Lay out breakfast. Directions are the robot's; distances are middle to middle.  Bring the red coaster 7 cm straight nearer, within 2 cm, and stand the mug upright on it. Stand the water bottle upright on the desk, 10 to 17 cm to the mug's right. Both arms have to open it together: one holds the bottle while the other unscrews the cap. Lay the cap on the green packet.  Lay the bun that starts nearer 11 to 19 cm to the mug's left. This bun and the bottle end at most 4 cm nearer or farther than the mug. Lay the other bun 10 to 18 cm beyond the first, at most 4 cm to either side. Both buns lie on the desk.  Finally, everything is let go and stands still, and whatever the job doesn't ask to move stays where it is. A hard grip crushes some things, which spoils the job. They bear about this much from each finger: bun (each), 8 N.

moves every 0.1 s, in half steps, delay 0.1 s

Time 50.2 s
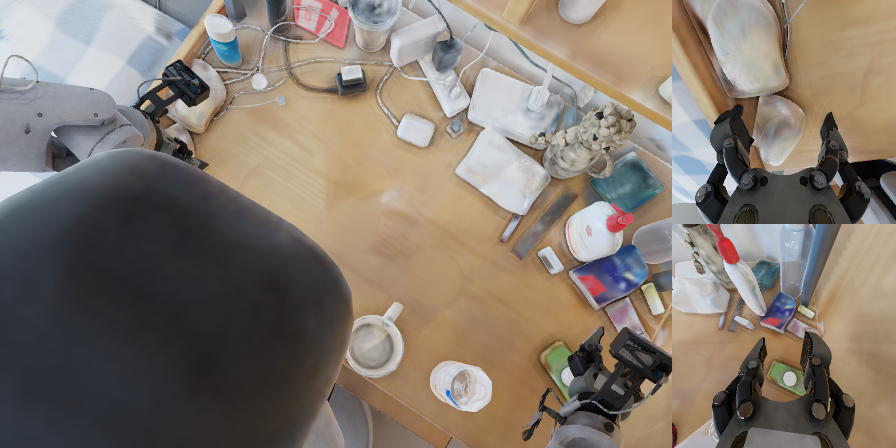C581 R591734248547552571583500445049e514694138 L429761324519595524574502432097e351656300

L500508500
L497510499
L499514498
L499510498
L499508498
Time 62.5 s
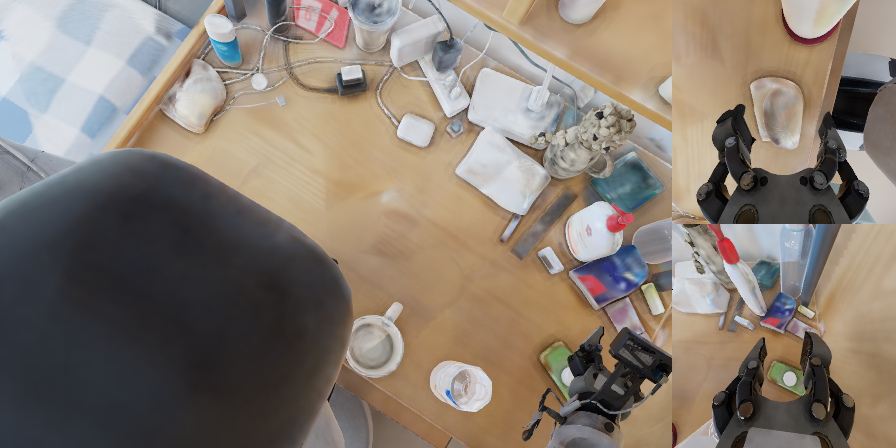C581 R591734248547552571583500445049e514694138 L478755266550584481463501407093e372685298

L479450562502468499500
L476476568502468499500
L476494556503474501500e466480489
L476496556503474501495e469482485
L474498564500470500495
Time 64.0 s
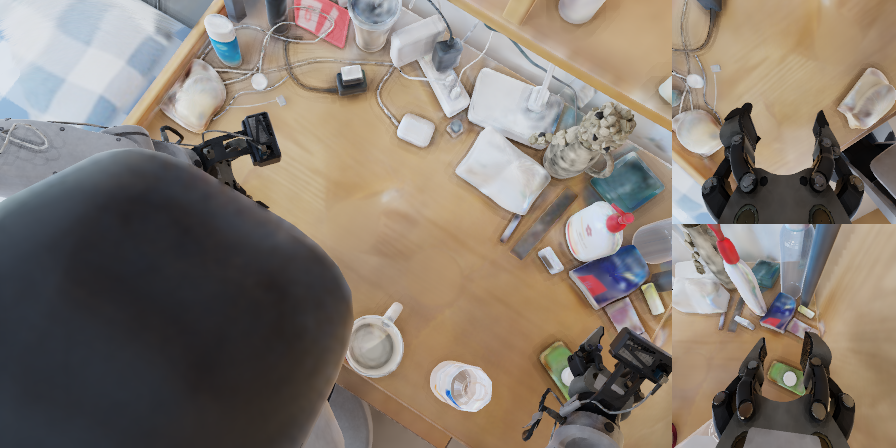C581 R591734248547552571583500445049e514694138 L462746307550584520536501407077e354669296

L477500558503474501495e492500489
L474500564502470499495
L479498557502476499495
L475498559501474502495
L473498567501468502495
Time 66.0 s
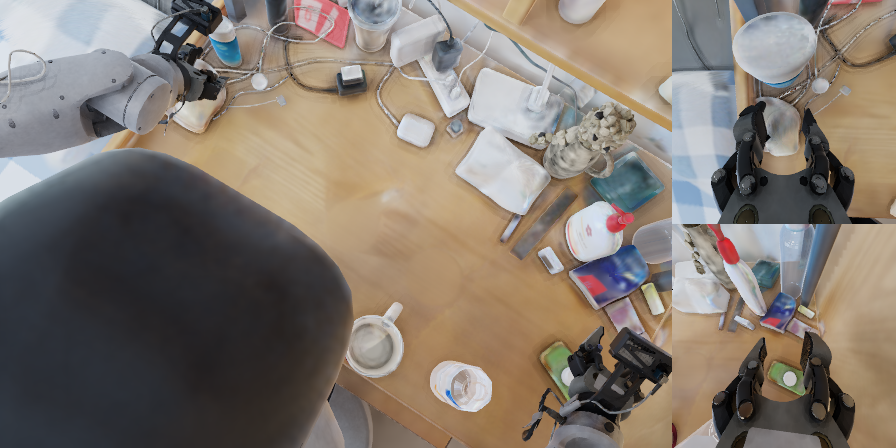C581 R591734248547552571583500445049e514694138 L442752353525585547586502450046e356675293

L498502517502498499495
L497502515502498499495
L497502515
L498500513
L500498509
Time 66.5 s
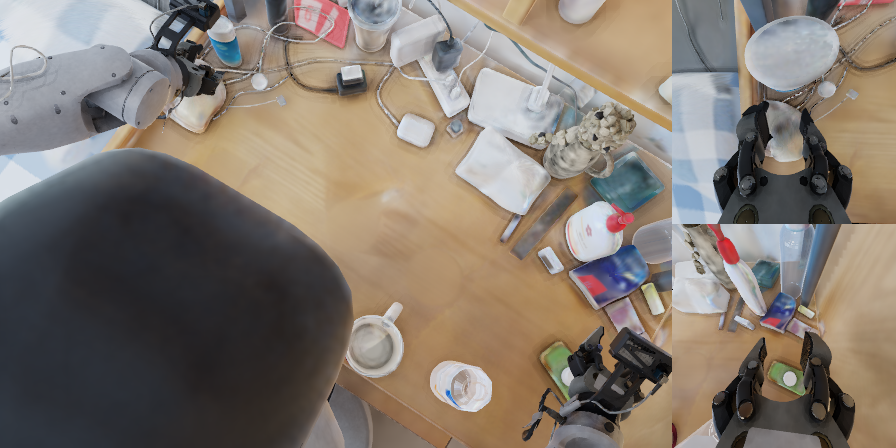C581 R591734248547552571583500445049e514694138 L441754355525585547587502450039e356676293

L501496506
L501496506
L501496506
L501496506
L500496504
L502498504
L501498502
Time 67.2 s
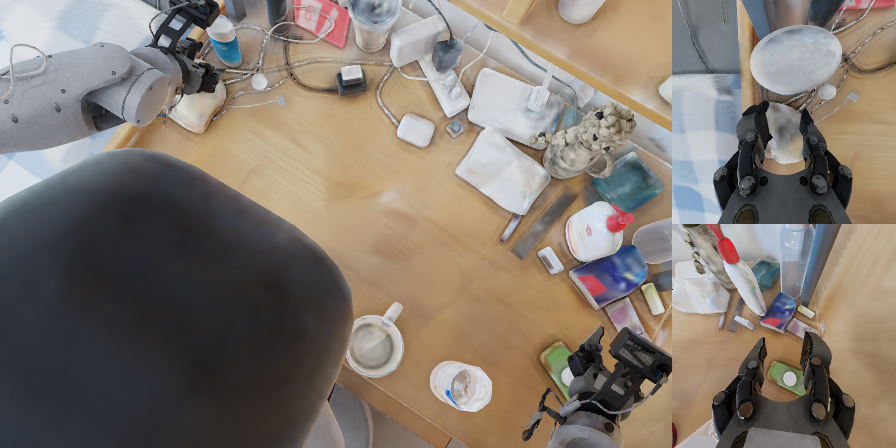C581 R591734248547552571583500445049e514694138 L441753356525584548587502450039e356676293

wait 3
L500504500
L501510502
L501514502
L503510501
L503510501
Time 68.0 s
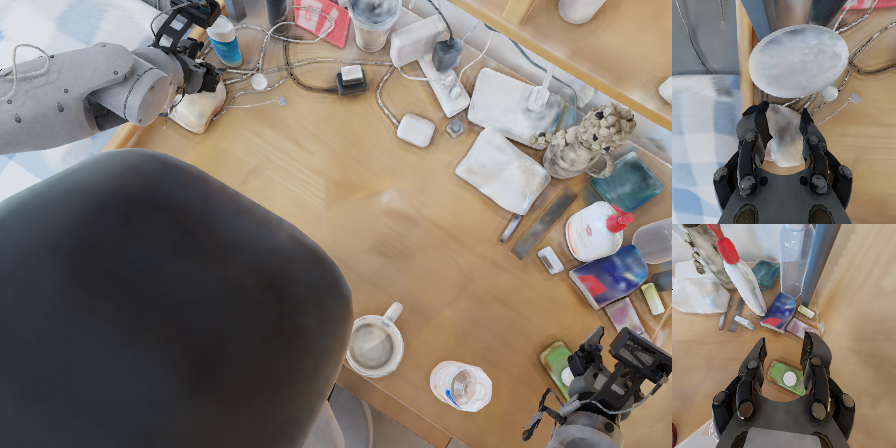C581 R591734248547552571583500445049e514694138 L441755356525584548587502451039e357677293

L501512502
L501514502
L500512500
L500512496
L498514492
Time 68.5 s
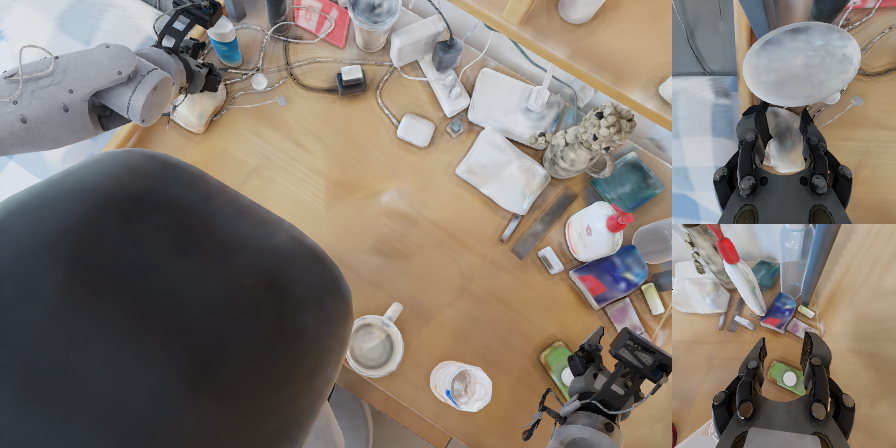C581 R591734248547552571583500445049e514694138 L442756357525584548587502451039e358678293

L495516491
L492516486
L500500500500500500500
L500500500
hold
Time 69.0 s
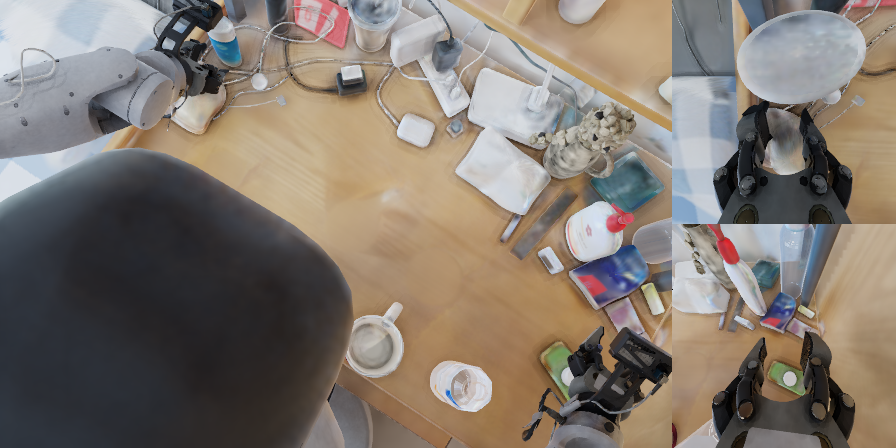C581 R591734248547552571583500445049e514694138 L442757357526583549587502450039e358678292

hold
hold
L495504496
L493504490
L491504487
L493504490
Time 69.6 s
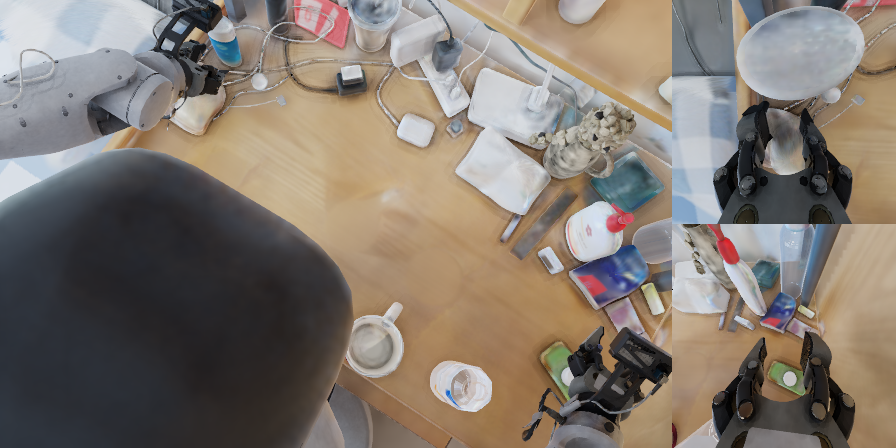C581 R591734248547552571583500445049e514694138 L441757357526583549587502450039e357678292

L493504490
L491504487
L490504485
L492504489
L492504489
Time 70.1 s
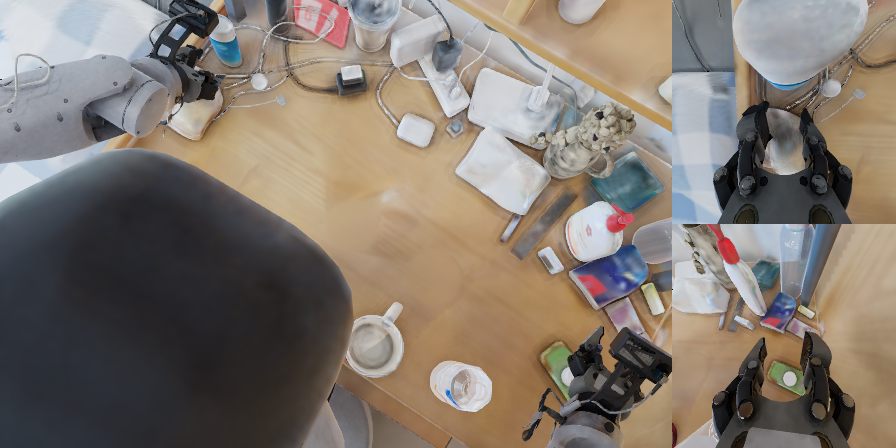C581 R591734248547552571583500445049e514694138 L440757354526583549587502450039e356677291

L489504488
L489504488
L493504490
L492504489
L491504487
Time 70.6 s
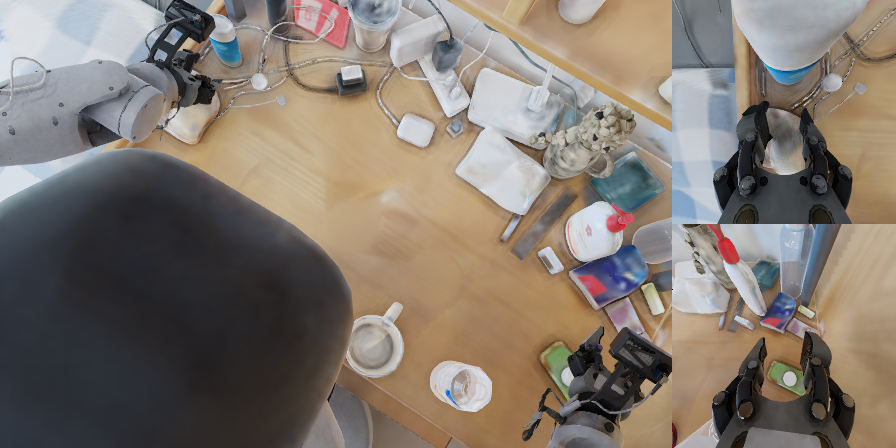C581 R591734248547552571583500445049e514694138 L439757353526583549587502450039e354676290

L490504485
L492504489
L492504489
L491504487
L490504485
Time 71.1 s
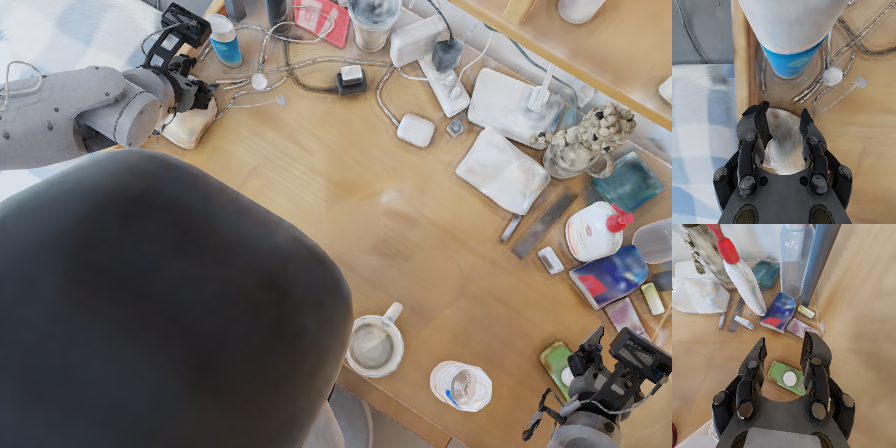C581 R591734248547552571583500445049e514694138 L438757351526583549587502450039e353675290

L492504489
L492504489
L491504487
L490504485498496501500
L492504489
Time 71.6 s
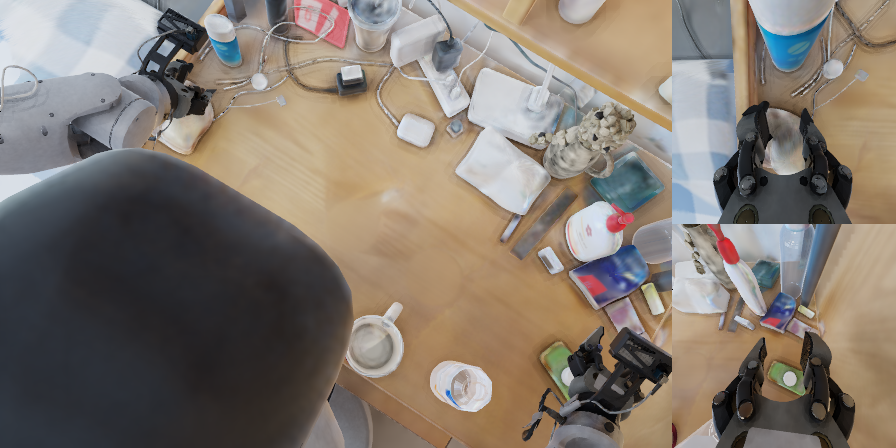C581 R591734248547552571583500445049e514694138 L436757348526583549587502451039e352674289

L493504488
L492504486
L491504484498498501500e495506487
L493504488e497508486
L497504486498496501500
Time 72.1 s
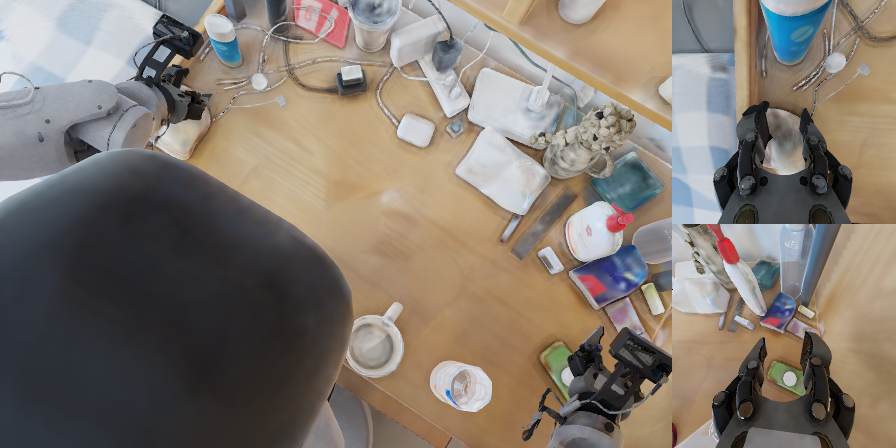C581 R591734248547552571583500445049e514694138 L435757346525583550588502452039e351674287

L497504486
L498504483498498501500
L497504486
L497502486497498499500
L499502485
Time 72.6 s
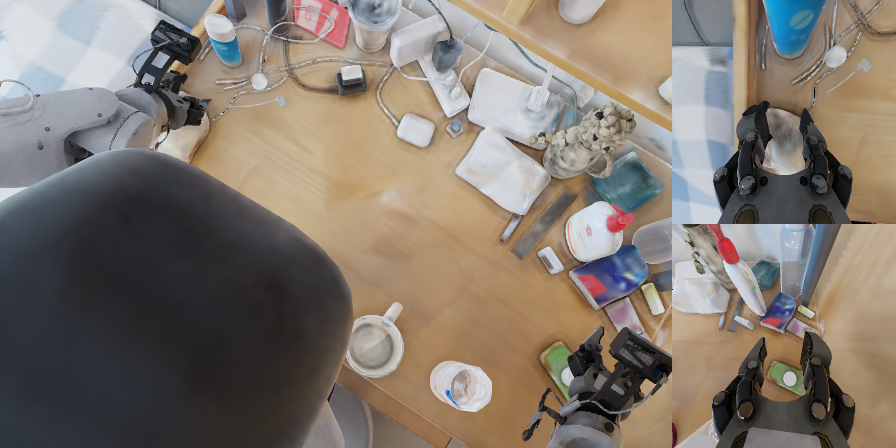C581 R591734248547552571583500445049e514694138 L434757344523583550589502454039e350675285

L499502485498496501500
L498504488e500510487
L501504486e500512484
L500502484499498498500
L499502482
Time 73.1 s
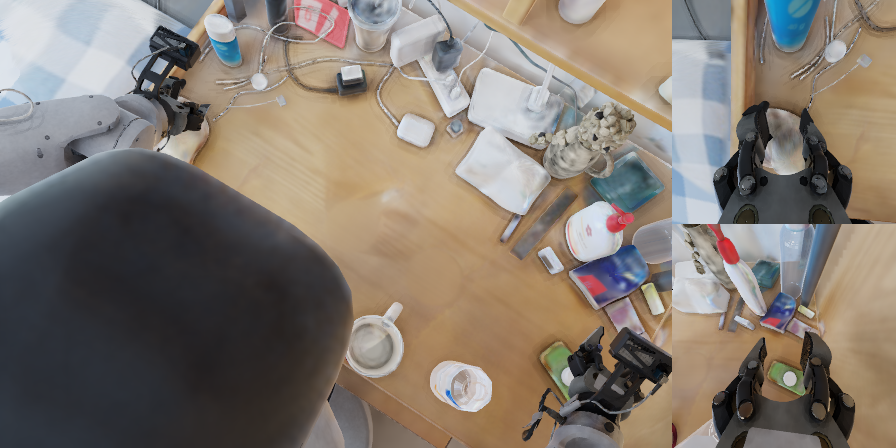C581 R591734248547552571583500445049e514694138 L434757341522584550590502456039e350676284

L500502487498498501500
L500502488
L503502485498498501500
L502502483500496500500e501516481
L501504486e502516478
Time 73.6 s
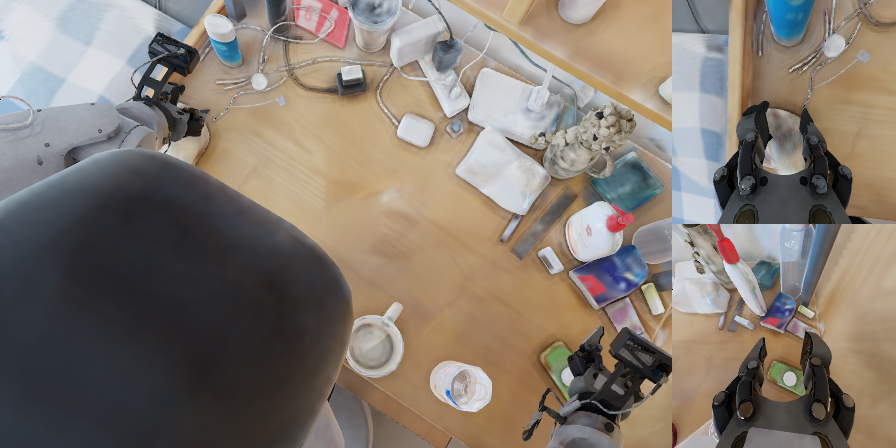C581 R591734248547552571583500445049e514694138 L434757339521584551591503458039e350676283

L501504486
L501502486497498499500
L500502484
L500502487498498501500
L500502487498496501500e504518477
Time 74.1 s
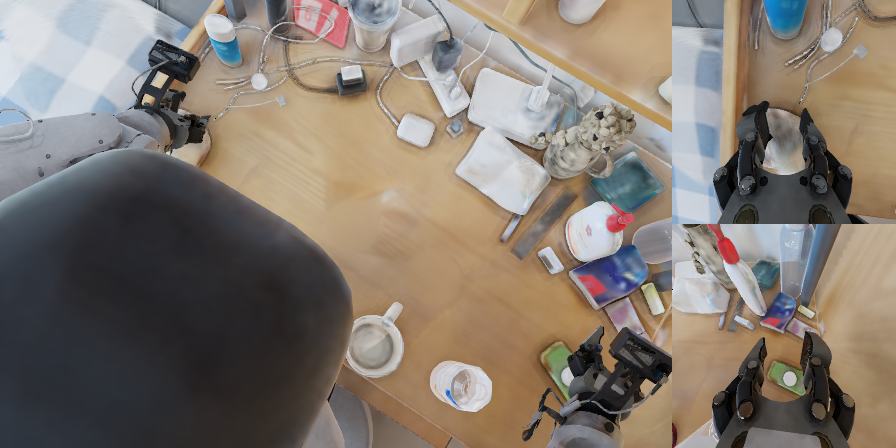C581 R591734248547552571583500445049e514694138 L434757337520584551592502460039e350678279

L502502483e504520473
L502502483
L500502488497498499500
L499502494498498501540
L500502496500498500540e504514482
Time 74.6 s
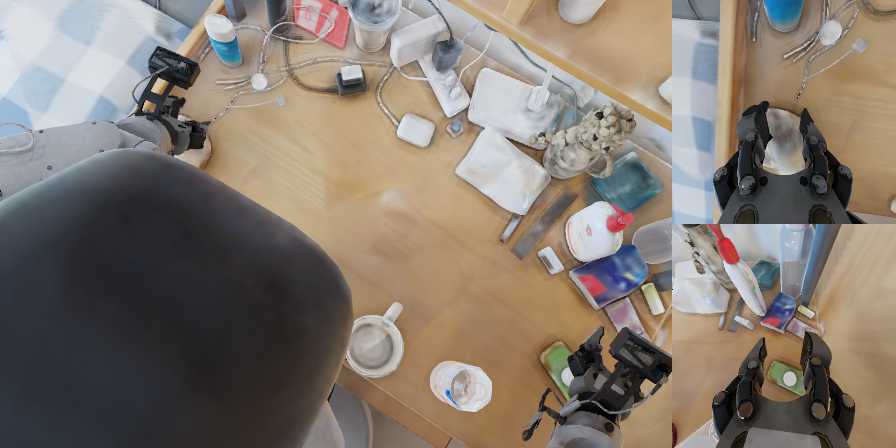C581 R591734248547552571583500445049e514694138 L434757334519584551592502461045e350681276

L501502497500500500536e503514480
L501500497499500498517
L498498501500500500506
hold
hold
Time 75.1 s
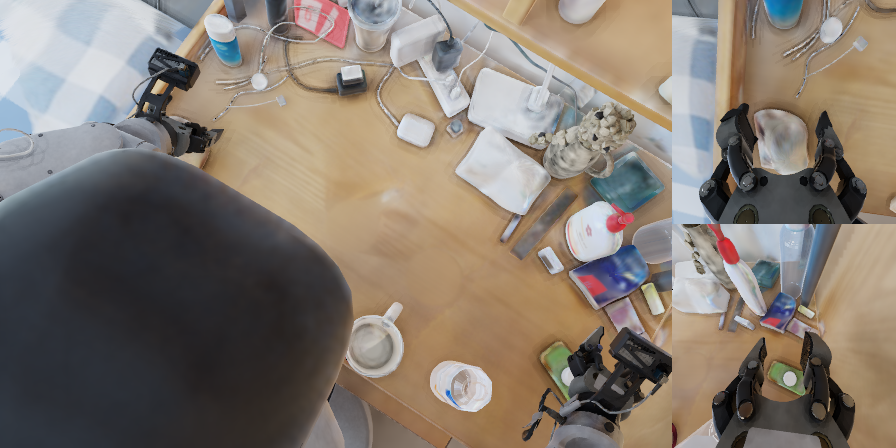C581 R591734248547552571583500445049e514694138 L434757334519584550592502462085e351682274

hold
hold
hold
hold
L498502496500498500520
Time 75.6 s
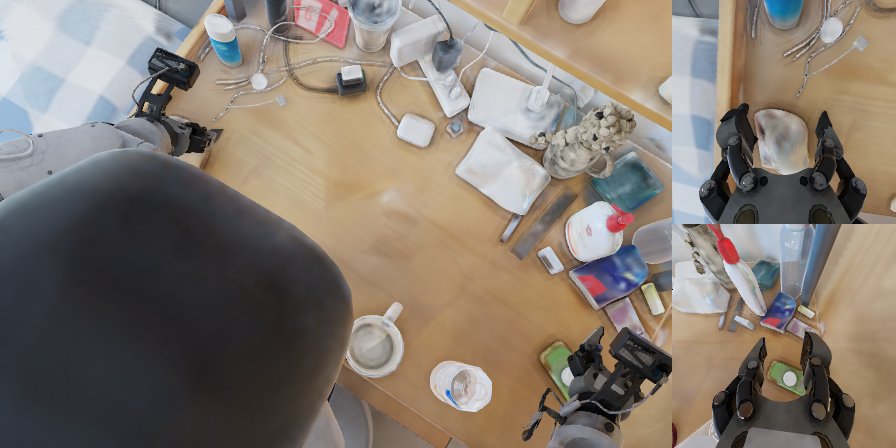C581 R591734248547552571583500445049e514694138 L434757334519584550592502462085e351683273

L496502493500496500520
L494502489500494500513
L494502489e503516469
L496504489500496500500e505520463
L493506488499492498500
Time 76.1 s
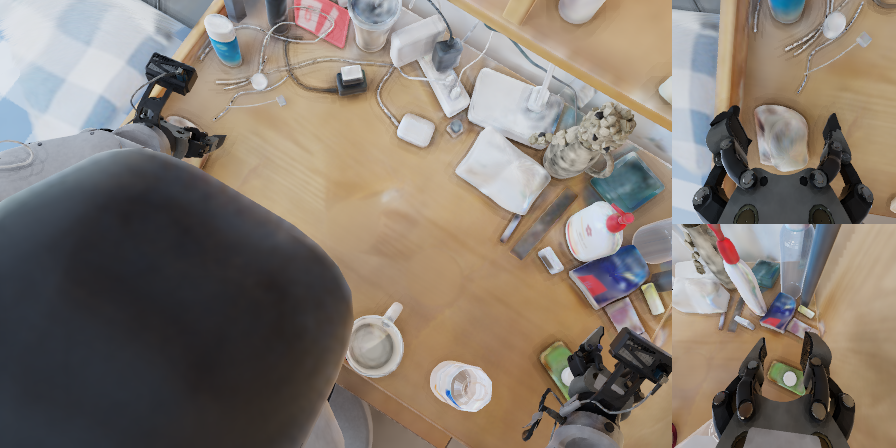C581 R591734248547552571583500445049e514694138 L433758332517584551593503464104e351684270

L494504489499494498500
L493502490500494500500
L493502490e507516467
L496502489500496500500e511520458
L493506488497492499500
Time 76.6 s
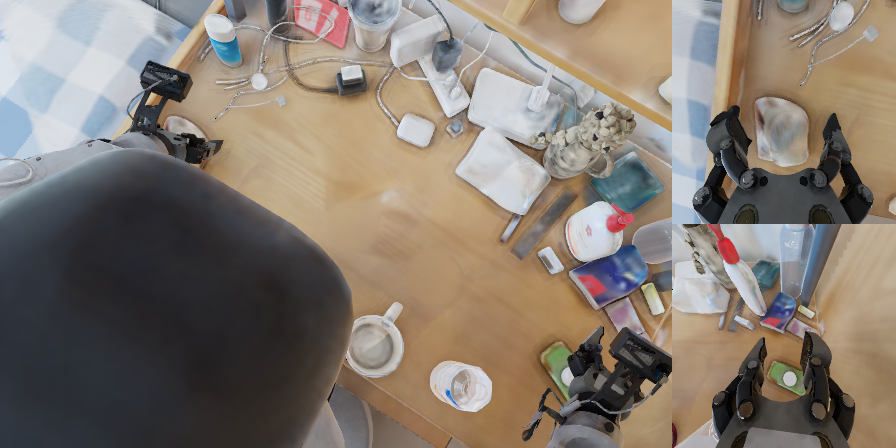C581 R591734248547552571583500445049e514694138 L432758329515584552595502468104e352687264

L494504489500494500500
L493502490500496500500
L493502488500496500500e511514458
L494504489500494500500e516520450
L493506488499494498500
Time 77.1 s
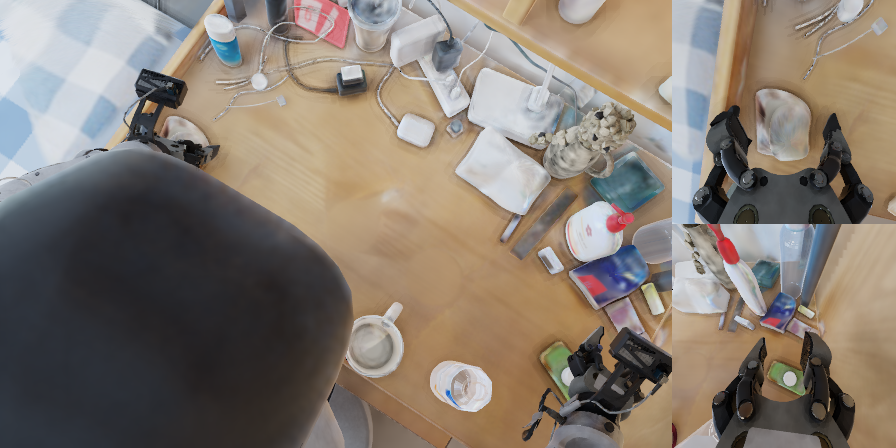C581 R591734248547552571583500445049e514694138 L430759327513584552596503473104e353689257

L494504489
L494504489500498500500
L494504489e515512460
L494506489e518514454
L494508489
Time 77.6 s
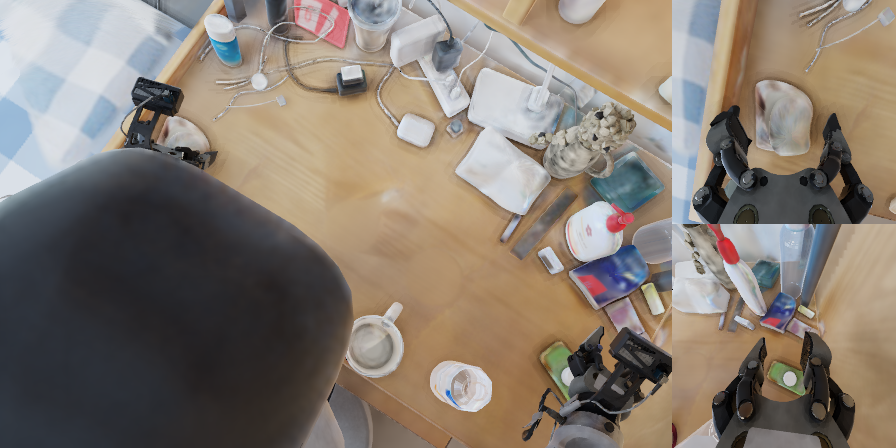C581 R591734248547552571583500445049e514694138 L429760324512584553597502474104e355691249

L494510494
L496512497
L496514497e514508476
L498514496e518512474
L496514497
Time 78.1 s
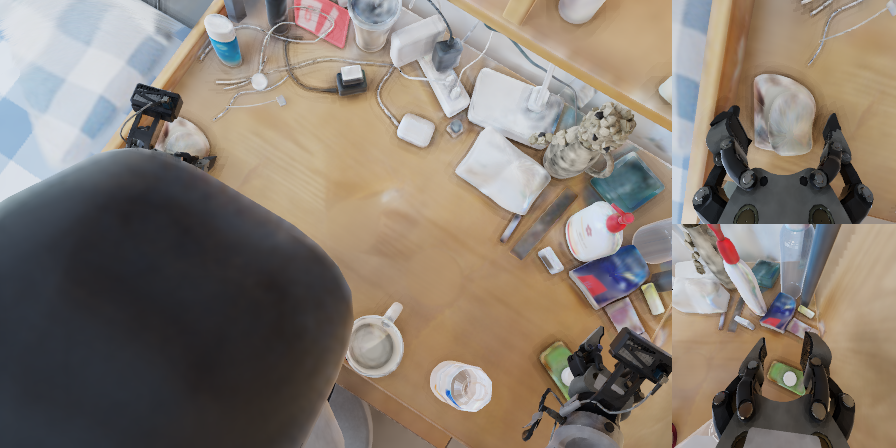C581 R591734248547552571583500445049e514694138 L428763323512584553597502474104e357692245

L497514499
L501512502
L501512502
L503510501
L501512497e512508489
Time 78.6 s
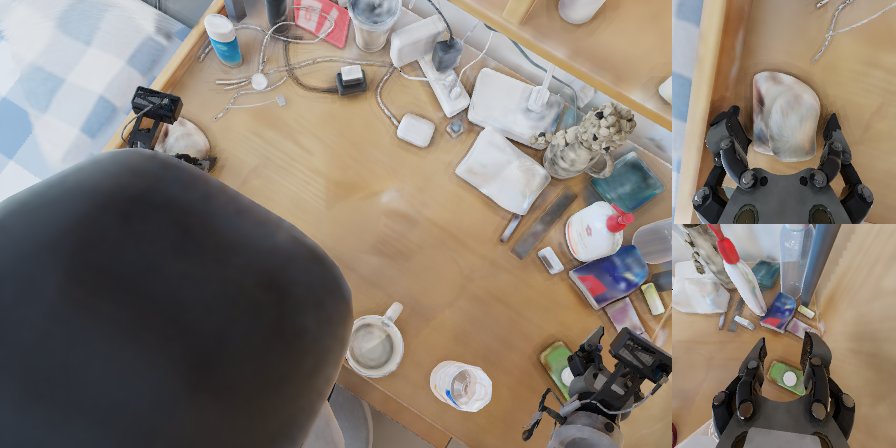C581 R591734248547552571583500445049e514694138 L428765323512584553597502475105e359693242

L500500500
L500500500500500500500
hold
hold
L501500497500500500495
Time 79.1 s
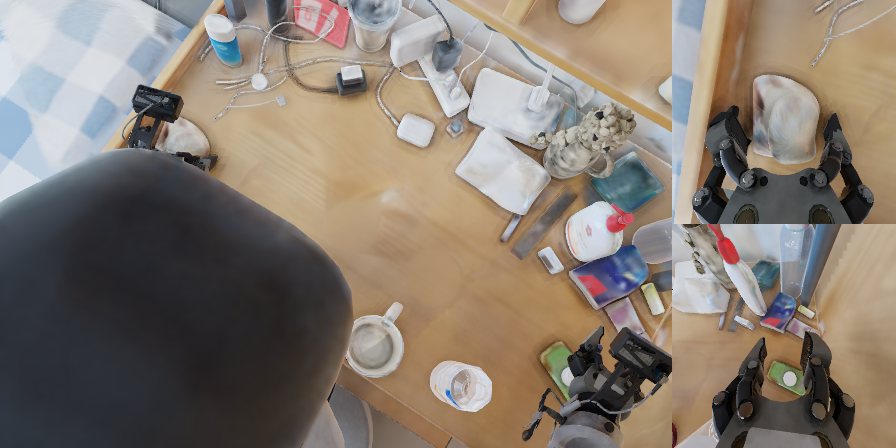C581 R591734248547552571583500445049e514694138 L428765324512583554597502475106e360694241

L501496497500500500495
L502496499500500500495
L500498500500500500495
L500500500500500500495
L500500500500500500495
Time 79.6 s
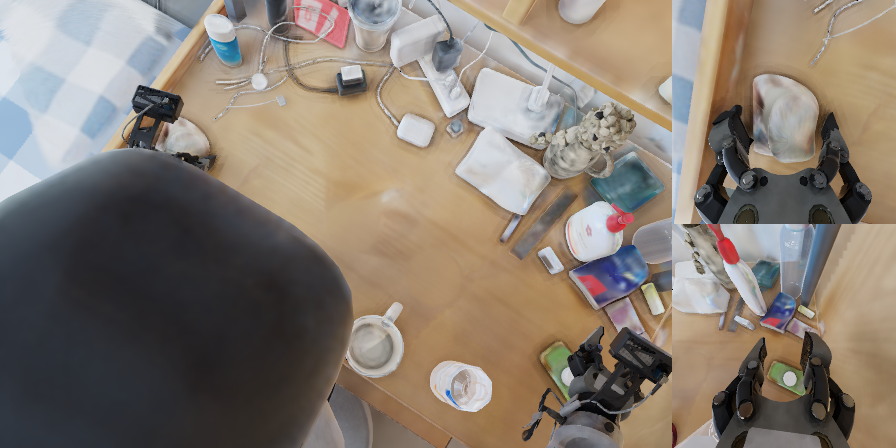C581 R591734248547552571583500445049e514694138 L428764324512583554597502475098e360694241

L500500500500500500495
L500500500500500500495
L500500500500500500495
L500500500500500500495
L500500500500500500495
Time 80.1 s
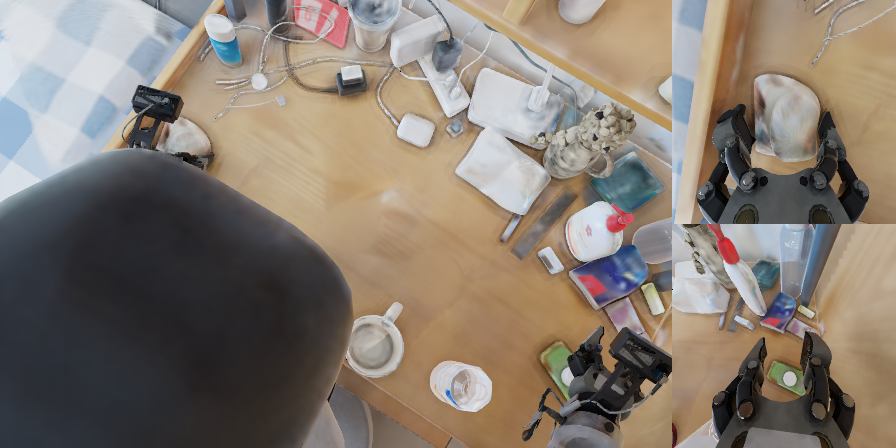C581 R591734248547552571583500445049e514694138 L428764324512583554597502475092e360694241

L500500500500500500495
hold
L500500500500500500508
hold
L502480499
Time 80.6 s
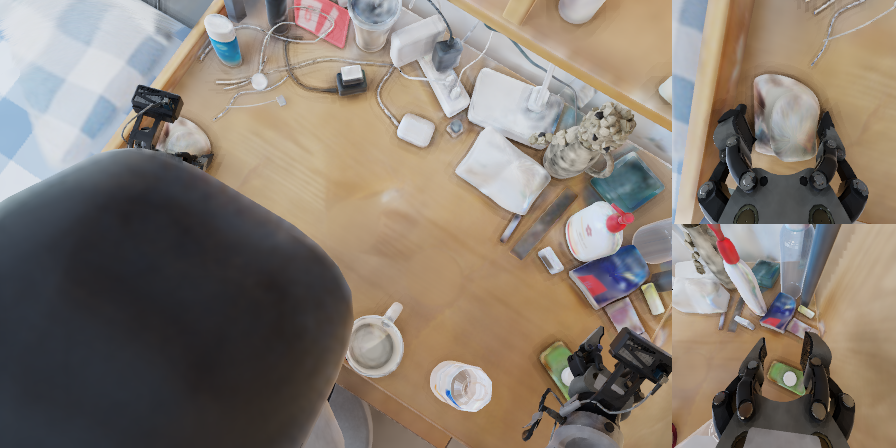C581 R591734248547552571583500445049e514694138 L428764324512583554597502475090e359693242

L503460496
L521442493500512500500
L535436490500520500500
L554454486502532499500e494498522
L567474482504538498500e501504522
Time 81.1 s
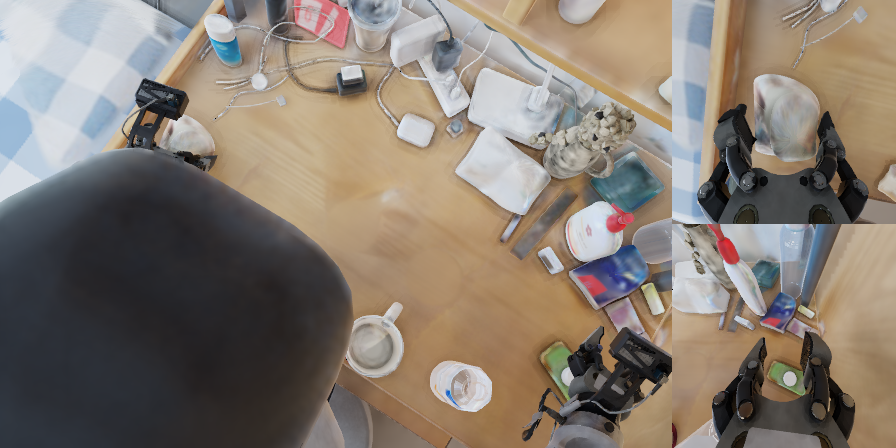C581 R591734248547552571583500445049e514694138 L434754321518584551594502465090e357692245

L568490479502538499500
L570494478503540501500
L568498479503540501500
L568500479500540500500
L568500479500540500500
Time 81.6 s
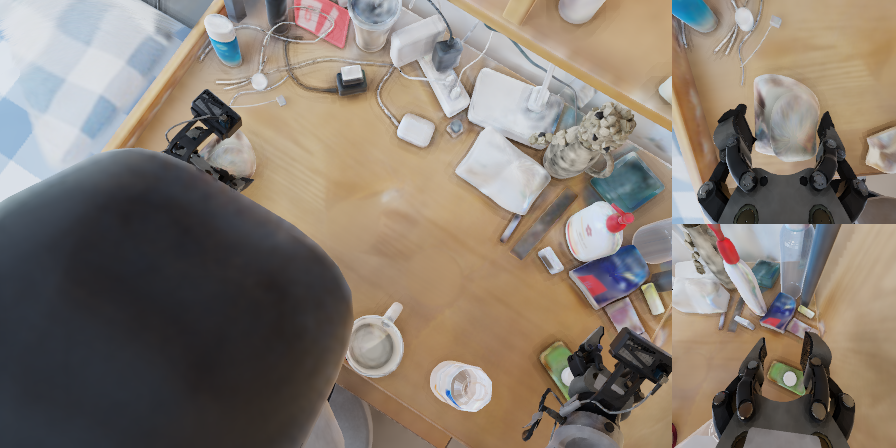C581 R591734248547552571583500445049e514694138 L453752314536584541573502431090e359694254

L569498481502540499500
L569498481502540499500
L569498481500540500500
L569498481500540500500
L571496480502538499500e544522535
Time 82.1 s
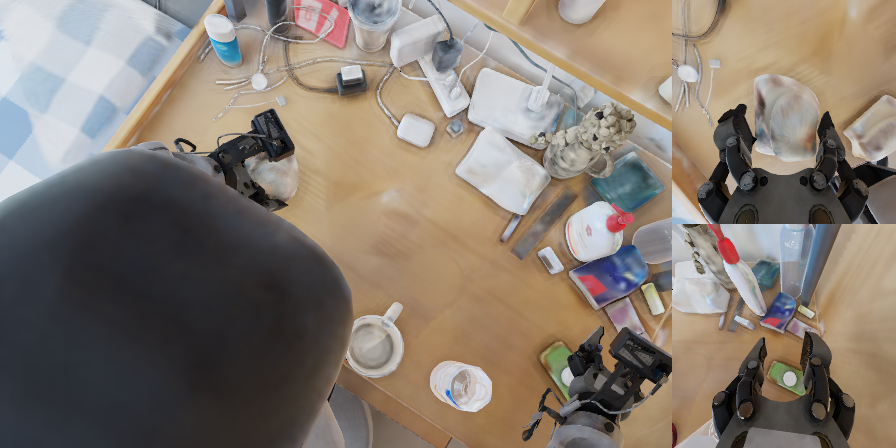C581 R591734248547552571583500445049e514694138 L470753307549584524542502409090e365698265

L571496480502538499500e549522532
L573498479502540499500
L572498481502538499500
L573496479500538500500
L571502480499538498500
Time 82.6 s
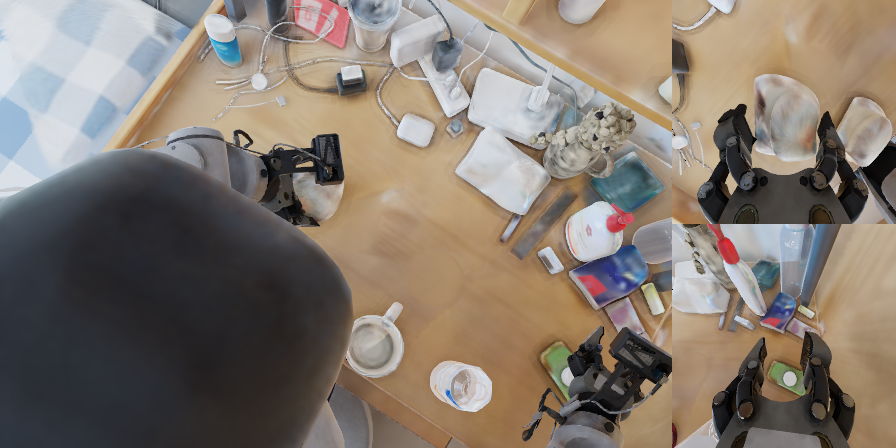C581 R591734248547552571583500445049e514694138 L487753301554584506508502400090e377702275

L566506482501536497500
L544504489502522499500
L529512495502512499500
L520524496500508500500
L516528496
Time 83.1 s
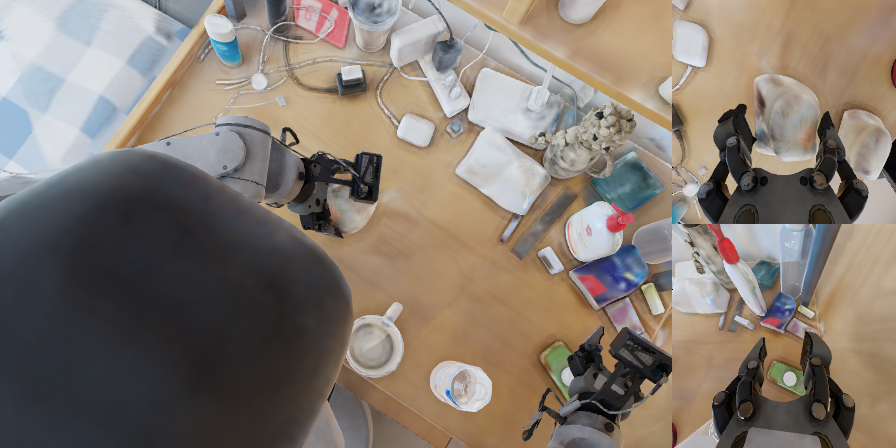C581 R591734248547552571583500445049e514694138 L497757297554584495488502401090e386703280

L514522497501504497500
L511516496
L506508499
L506506499
L505508502
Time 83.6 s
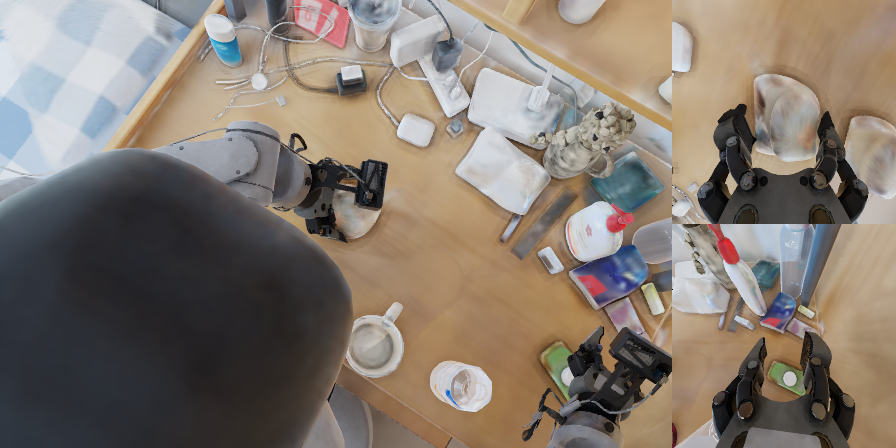C581 R591734248547552571583500445049e514694138 L499761297555583494487502401090e388704280

L503510501
L504508500
L504510500
L504508500
L503502501500502500521
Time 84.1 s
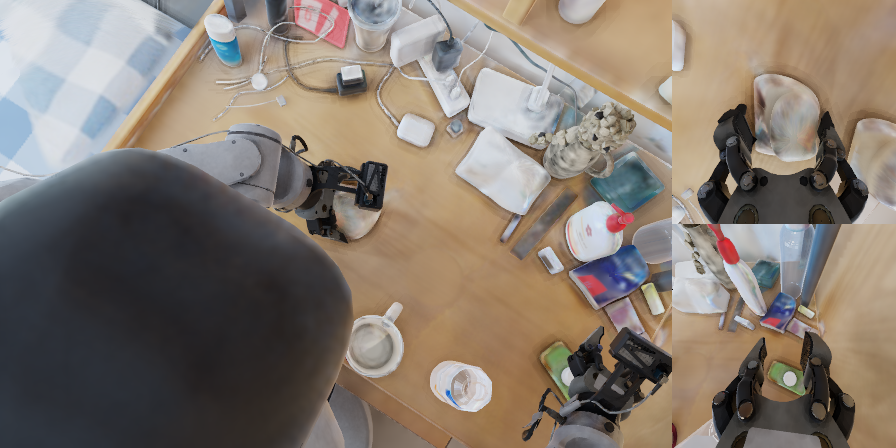C581 R591734248547552571583500445049e514694138 L499764297555583494487502401090e389704280

L503498501500502500521
L503498501500500500515e505504493
Le504504491
hold
hold
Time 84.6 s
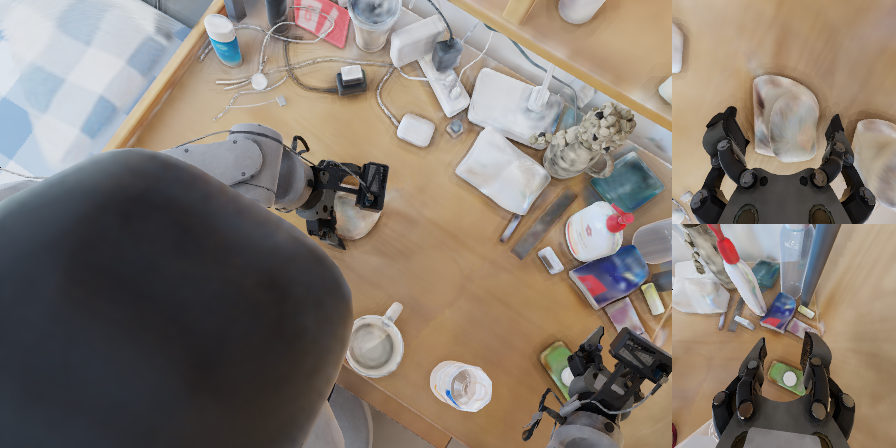C581 R591734248547552571583500445049e514694138 L499764297555583494486502401111e389704279

hold
L501470502
L500442500
L494416497
L479408500
L451418493
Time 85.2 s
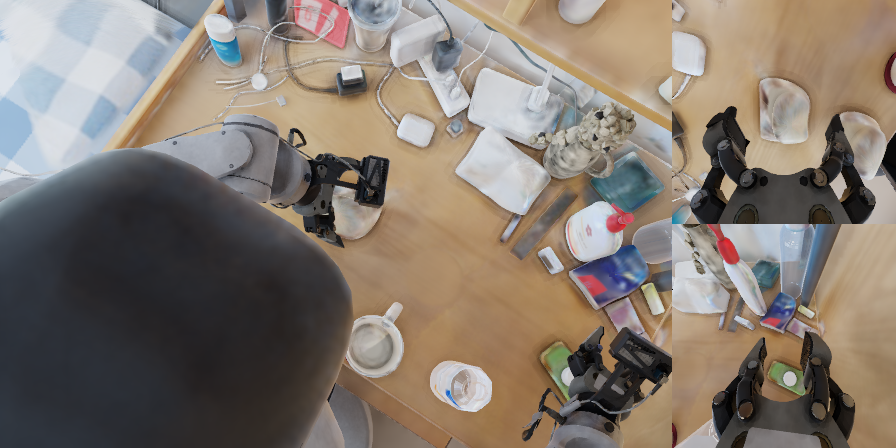C581 R591734248547552571583500445049e514694138 L498752296554584494486502401111e387703280

L427434487
L432464487
L454480491
L468490492
L475490496
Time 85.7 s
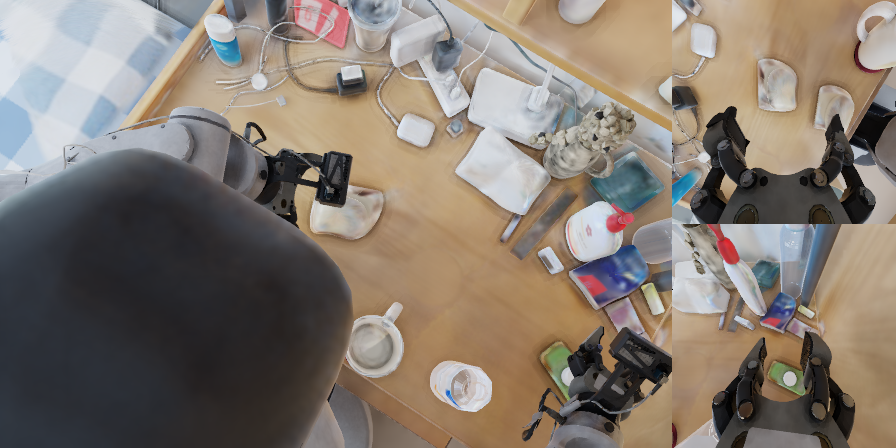C581 R591734248547552571583500445049e514694138 L484740294555583494486502401111e374699280

L479492495e474482512
L483494498e478482514
L486496496
L488494495
L488494495
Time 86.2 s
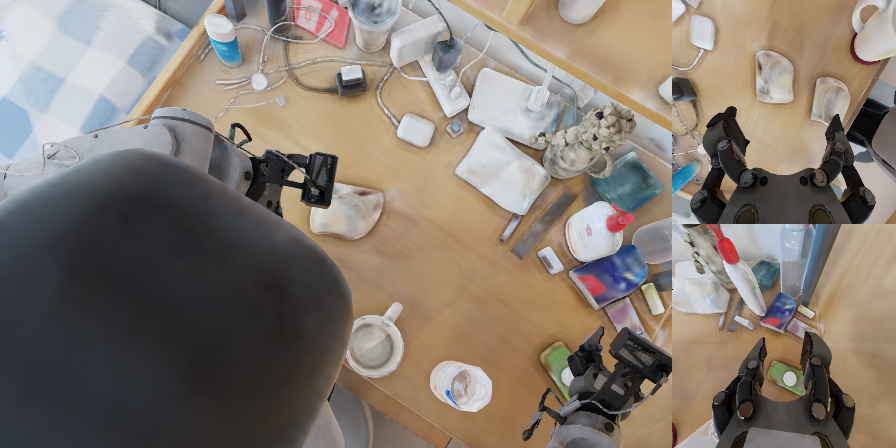C581 R591734248547552571583500445049e514694138 L480739293555584494486502401111e370696281

L487494498
L490496499
L495498498e491490509
Le494492510
hold
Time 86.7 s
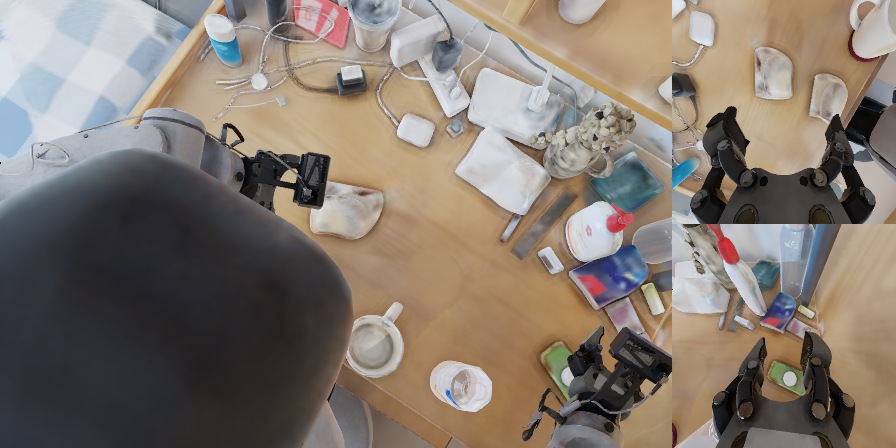C581 R591734248547552571583500445049e514694138 L478738293555583494487502401111e367694281

hold
hold
hold
hold
hold
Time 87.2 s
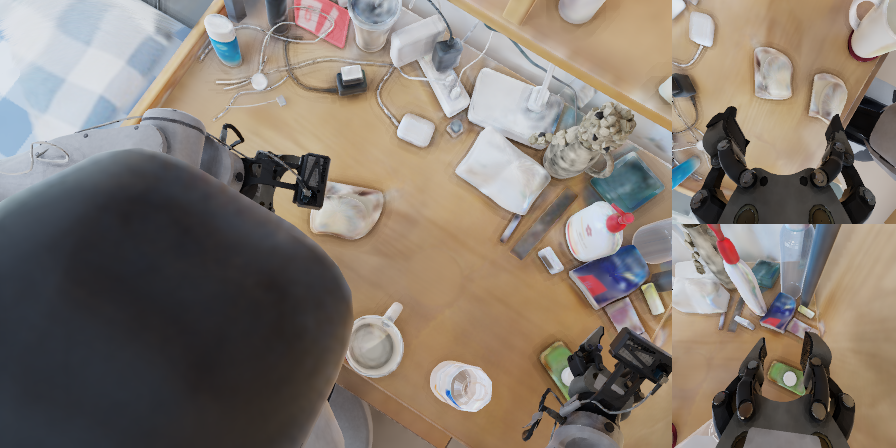C581 R591734248547552571583500445049e514694138 L478738292555583494486502401111e367694282

hold
hold
hold
hold
hold
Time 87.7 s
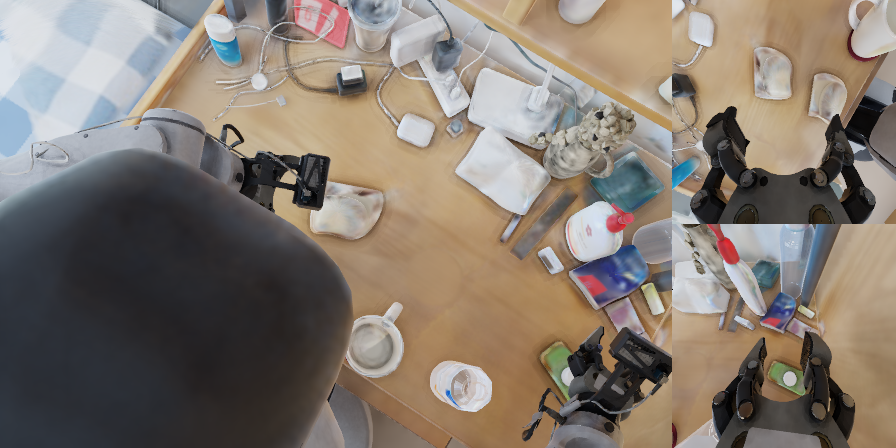C581 R591734248547552571583500445049e514694138 L478738292555583494486502401111e367694282

hold
hold
hold
hold
hold
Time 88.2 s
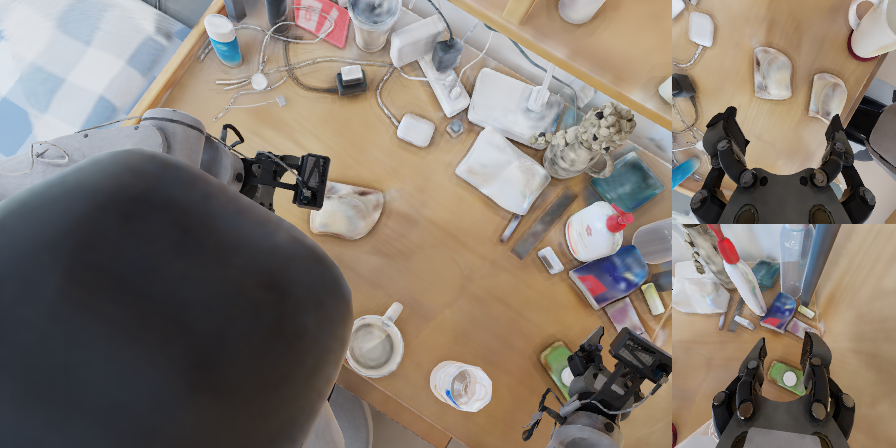C581 R591734248547552571583500445049e514694138 L478738292555583494486502401111e367694282

done
